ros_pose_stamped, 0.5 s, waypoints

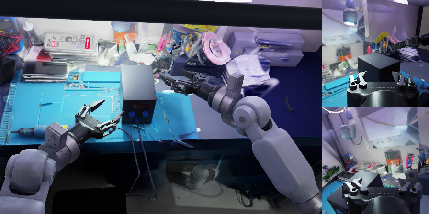R 636 3 167, 75 60 -27, 54 -79 -29, 90. L 517 189 151, 76 -61 -21, -63 -78 0, 66. Camera -4 212 864, 58 -19 -80, -12 -98 14
right_pose: {position: {x: 0.6364, y: 0.0030, z: 0.1665}, orientation: {x: -0.783, y: -0.148, z: -0.532, w: 0.285}}
right_gripper: {position: 0.0901}
left_pose: {position: {x: 0.5168, y: 0.1887, z: 0.1506}, orientation: {x: 0.733, y: -0.259, z: 0.593, w: 0.209}}
left_gripper: {position: 0.0663}

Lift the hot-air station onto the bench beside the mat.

right_pose: {position: {x: 0.6790, y: 0.0496, z: 0.1714}, orientation: {x: -0.767, y: -0.187, z: -0.480, w: 0.382}}
right_gripper: {position: 0.0904}
left_pose: {position: {x: 0.5328, y: 0.1811, z: 0.1503}, orientation: {x: 0.707, y: -0.296, z: 0.591, w: 0.250}}
